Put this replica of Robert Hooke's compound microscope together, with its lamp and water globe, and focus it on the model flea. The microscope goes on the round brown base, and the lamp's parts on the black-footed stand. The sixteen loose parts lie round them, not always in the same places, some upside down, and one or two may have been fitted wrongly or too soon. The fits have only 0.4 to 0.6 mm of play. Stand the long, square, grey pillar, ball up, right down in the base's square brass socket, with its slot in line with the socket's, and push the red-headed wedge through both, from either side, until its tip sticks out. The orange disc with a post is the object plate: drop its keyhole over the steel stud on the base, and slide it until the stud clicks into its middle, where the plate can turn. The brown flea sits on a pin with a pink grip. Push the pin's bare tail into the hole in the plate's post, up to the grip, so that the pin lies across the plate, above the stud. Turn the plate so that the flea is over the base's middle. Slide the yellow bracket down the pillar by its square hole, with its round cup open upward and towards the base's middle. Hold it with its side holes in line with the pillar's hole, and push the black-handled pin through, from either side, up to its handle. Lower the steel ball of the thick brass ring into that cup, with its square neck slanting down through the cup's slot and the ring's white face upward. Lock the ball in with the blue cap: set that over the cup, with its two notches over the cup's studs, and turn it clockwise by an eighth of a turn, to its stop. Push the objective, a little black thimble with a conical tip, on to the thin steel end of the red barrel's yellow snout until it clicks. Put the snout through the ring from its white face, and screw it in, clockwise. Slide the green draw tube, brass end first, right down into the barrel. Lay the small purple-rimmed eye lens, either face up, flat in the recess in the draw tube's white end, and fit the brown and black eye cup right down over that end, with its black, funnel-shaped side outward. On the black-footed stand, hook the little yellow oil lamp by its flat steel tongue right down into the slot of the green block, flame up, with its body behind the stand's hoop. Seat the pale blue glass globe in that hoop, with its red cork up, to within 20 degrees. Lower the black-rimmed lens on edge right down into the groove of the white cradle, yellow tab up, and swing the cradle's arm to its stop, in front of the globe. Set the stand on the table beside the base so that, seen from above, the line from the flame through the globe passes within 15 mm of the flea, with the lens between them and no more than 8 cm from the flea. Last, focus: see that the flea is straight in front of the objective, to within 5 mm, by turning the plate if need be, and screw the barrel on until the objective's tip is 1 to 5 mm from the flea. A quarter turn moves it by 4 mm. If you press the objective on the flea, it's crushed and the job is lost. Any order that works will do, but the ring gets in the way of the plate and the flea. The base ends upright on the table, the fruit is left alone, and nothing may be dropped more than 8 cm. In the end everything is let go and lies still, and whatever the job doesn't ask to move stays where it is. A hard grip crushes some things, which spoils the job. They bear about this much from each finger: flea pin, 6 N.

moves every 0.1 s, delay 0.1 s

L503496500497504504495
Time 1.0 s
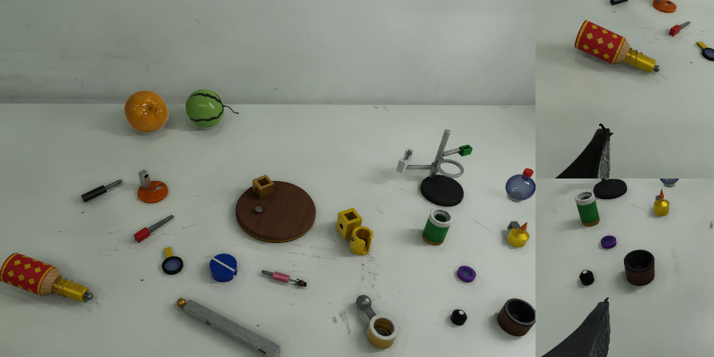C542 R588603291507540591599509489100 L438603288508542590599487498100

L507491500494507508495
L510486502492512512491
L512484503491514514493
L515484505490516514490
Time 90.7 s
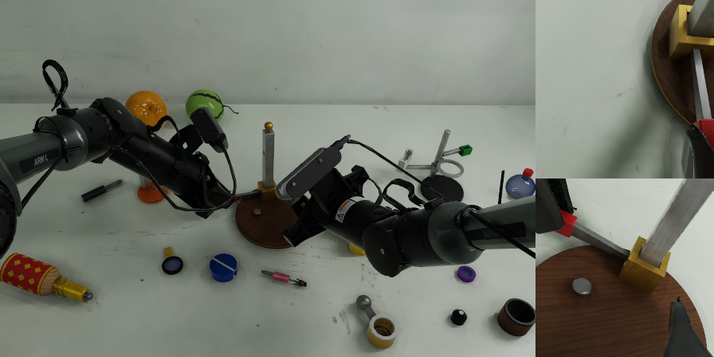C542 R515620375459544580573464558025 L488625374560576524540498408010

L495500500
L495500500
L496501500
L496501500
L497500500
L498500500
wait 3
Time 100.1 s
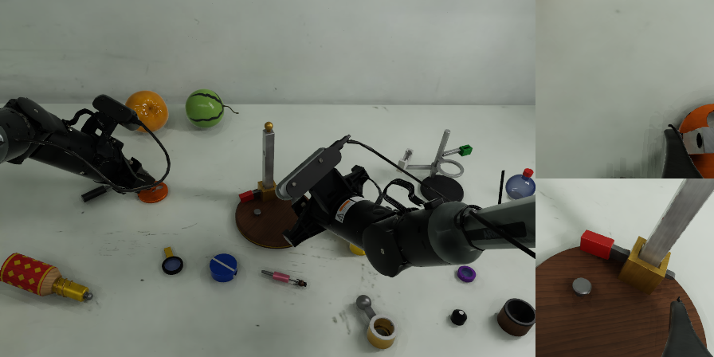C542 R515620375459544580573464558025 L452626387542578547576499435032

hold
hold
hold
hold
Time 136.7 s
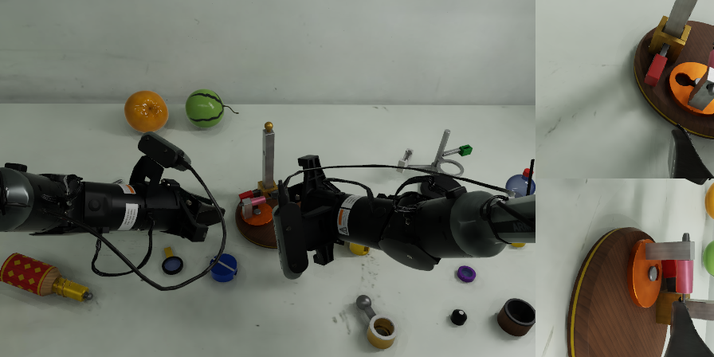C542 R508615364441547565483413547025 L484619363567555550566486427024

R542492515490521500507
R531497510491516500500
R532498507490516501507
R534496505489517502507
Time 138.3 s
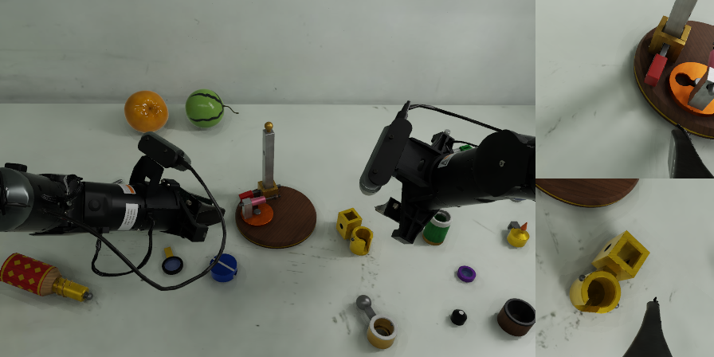C542 R546609361475576560546455576049 L484619363567555550566486427024

R499512483488506511500
R497509485489506512500
R496507486490506512500
R496507486490505512500
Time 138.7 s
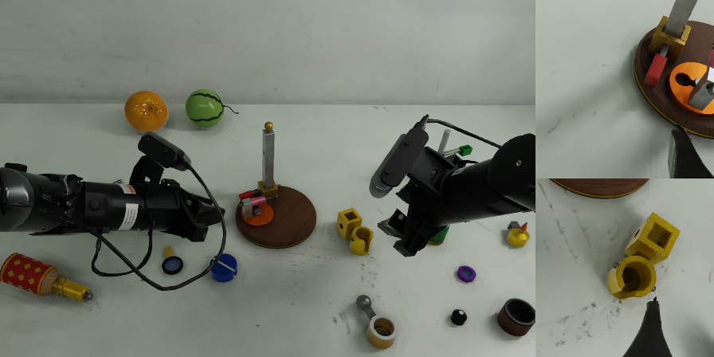C542 R547613356470579554558471576049 L484619363567555550566486427024

R495506486491505512500
R494505487491505513500
R494504487491505514500
R493502488492505515500
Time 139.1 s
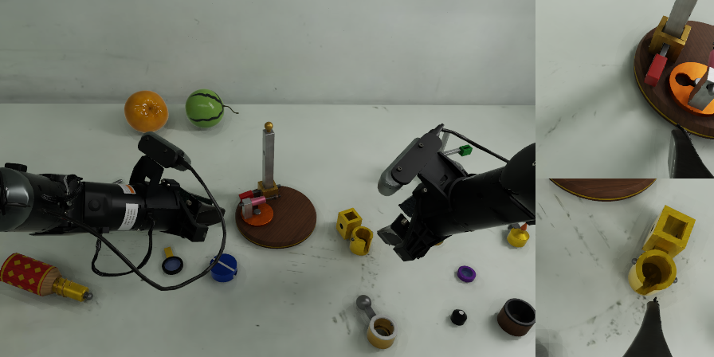C542 R547615353464579550567485573049 L484619363567555550566486427024

R492500489492505516500
R492499492495503511500
R493499494496501507500
R494500495498499504500
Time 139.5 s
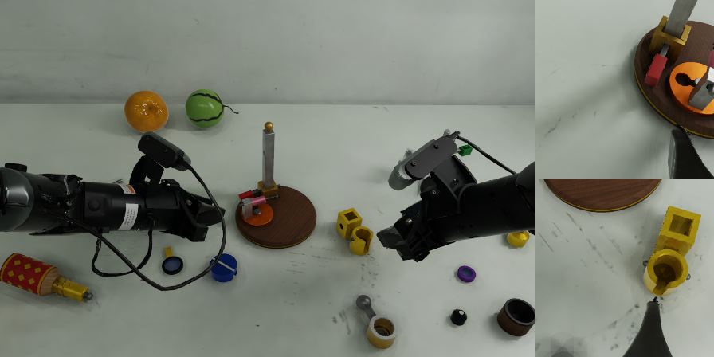C542 R546615351458577549574497568049 L484619363567555550566486427024

R494500495498498503500
R494500495498498502500
R494500496498498502500
R495500497
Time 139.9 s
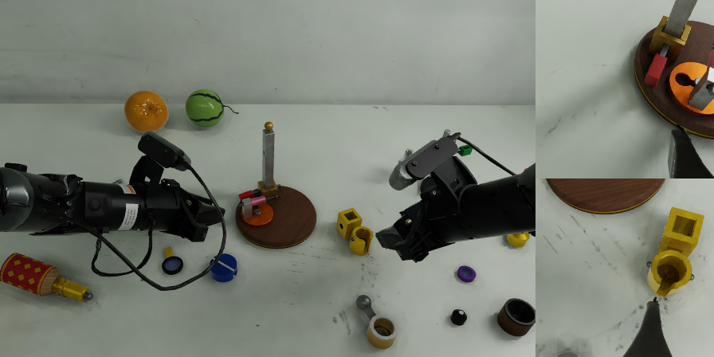C542 R546615351457576548574499568049 L484619363567555550566486427024

R497500498
R498500499
hold
hold
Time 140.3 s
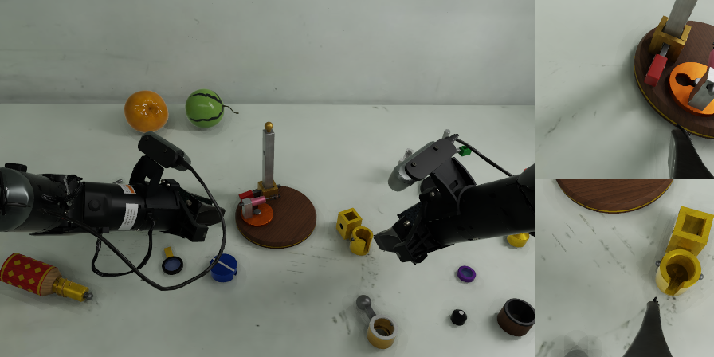C542 R545615350455576547573501569049 L484619363567555550566486427024

hold
R494507505
R489514510
R486520514
R487521514501499499500
R491516512
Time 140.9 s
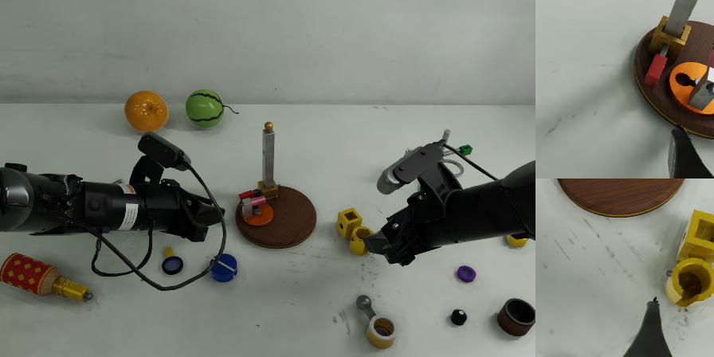C542 R542619352454576545572503569049 L484619363567555550566486427024

R494513511
R494511511
R495511510
R496510508
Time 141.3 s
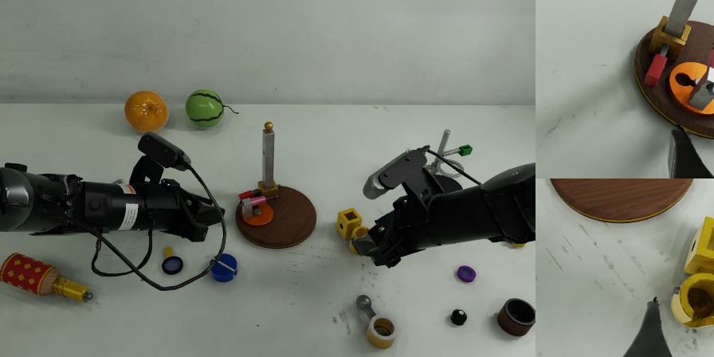C542 R539623354454576545572502570049 L484619363567555550566486427024

R497508507
R497508507
R497508507
R497509507
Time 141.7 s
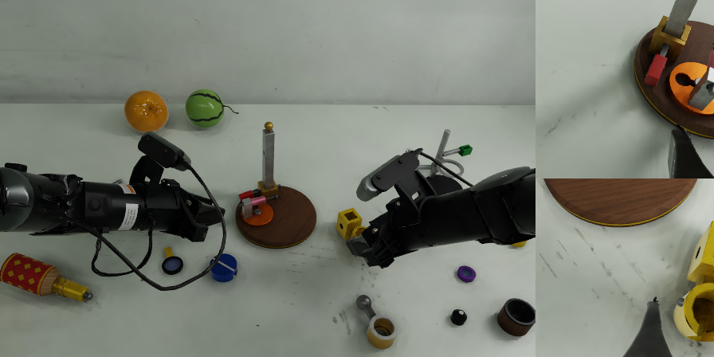C542 R538625356454576545572502569049 L484619363567555550566486427024

R498507506
R499504504
R500503503
R500502503
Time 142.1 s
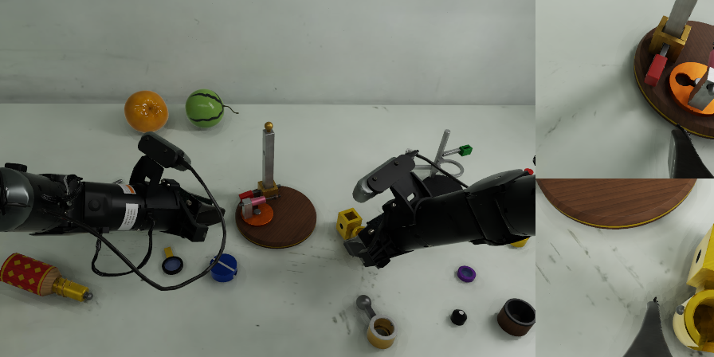C542 R537626357454576546572502569049 L484619363567555550566486427024

R500502503
R500502503
R500502502
hold
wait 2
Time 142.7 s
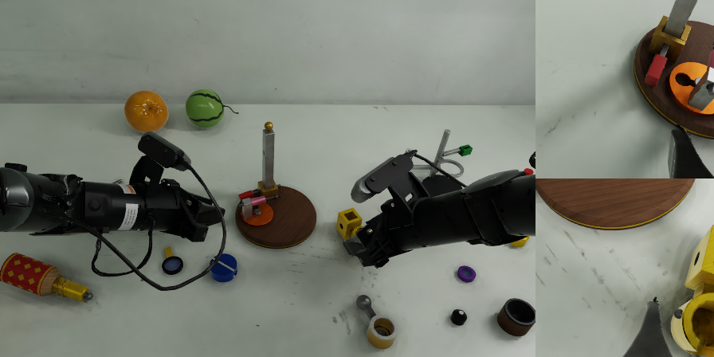C542 R537627357455577546572501569049 L484619363567555550566486427024

hold
R500500500500500500460
R500500500500500500460
R500500500500500500464
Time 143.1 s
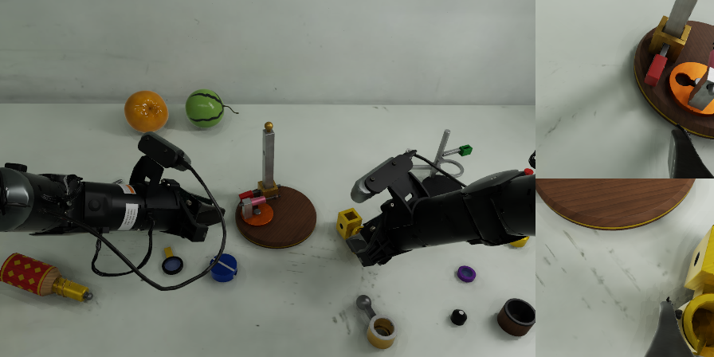C542 R537627357455576546572500569034 L484619363567555550566486427024

R500500500500500500467
R500500500500500500467
R500500500500500500467
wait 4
R500500500500500500515
R500500500500500500515
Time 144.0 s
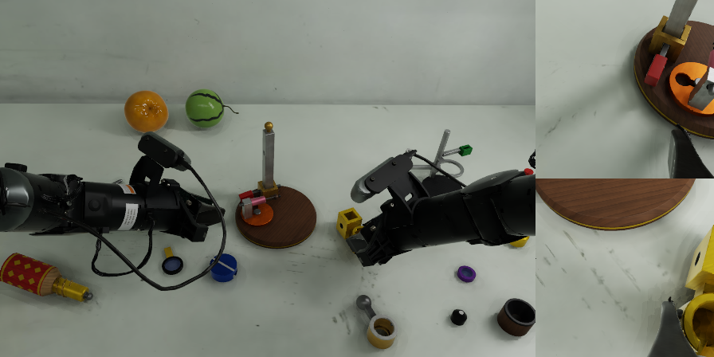C542 R537627357455576546572500569035 L484619363567555550566486427024

R502500500500500500515
R502500500
R505495497
R508489494
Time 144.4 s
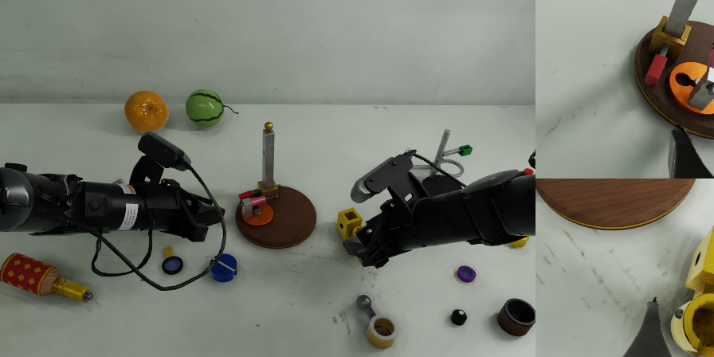C542 R537627357455576546572500569050 L484619363567555550566486427024

R513480487
R518472480
R520471478
R519473477
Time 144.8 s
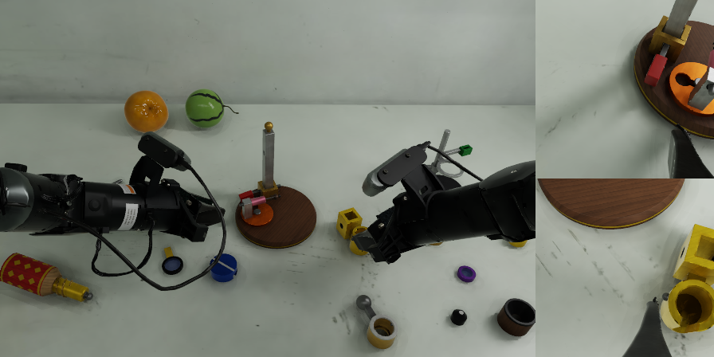C542 R541619354456576548573499569050 L484619363567555550566486427024

R513484483
R508493488
R504499492
R503501494
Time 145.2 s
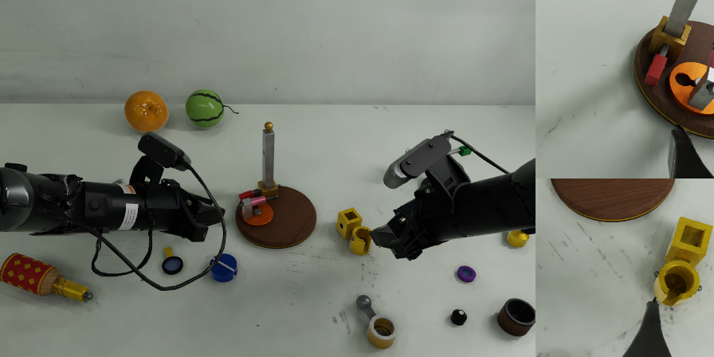C542 R544614351455576548572499569050 L484619363567555550566486427024

R503501495
R503500495
R502500496
R501500497
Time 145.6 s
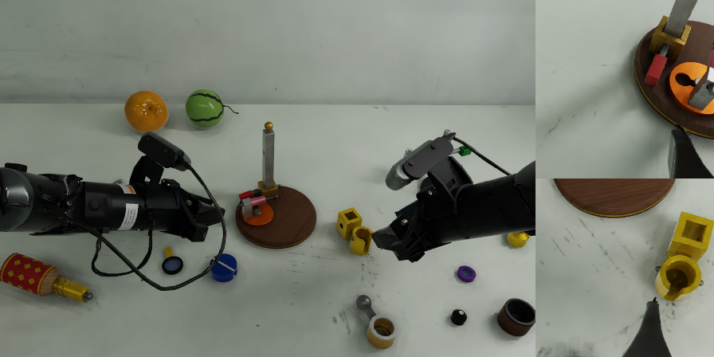C542 R545615351455576547572500569050 L484619363567555550566486427024

hold
hold
hold
hold
